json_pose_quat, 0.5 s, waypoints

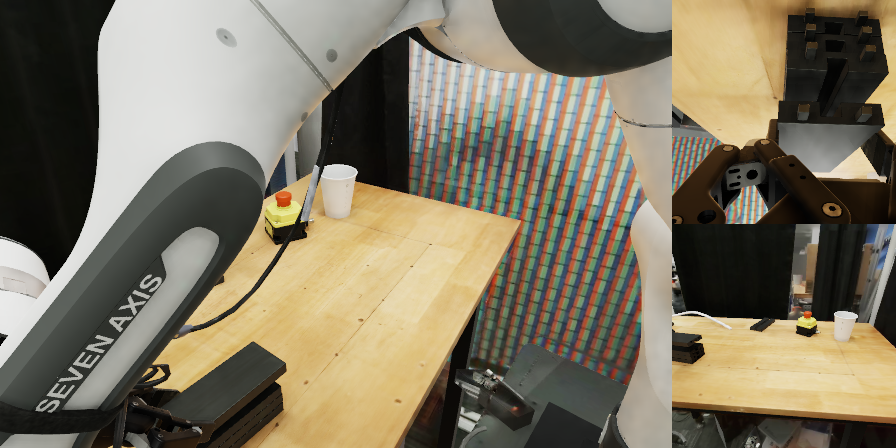R 421 296 76, 0 -73 -69, 100 1 -1, 64. Camera 66 455 508, 57 -67 -47, -76 -65 0
{"arm": {"position": [0.421, 0.296, 0.076], "rotation": [0.276, 0.646, 0.653, -0.282], "gripper": 0.064}}

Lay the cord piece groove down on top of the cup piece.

{"arm": {"position": [0.426, 0.300, 0.066], "rotation": [0.277, 0.651, 0.650, -0.278], "gripper": 0.044}}
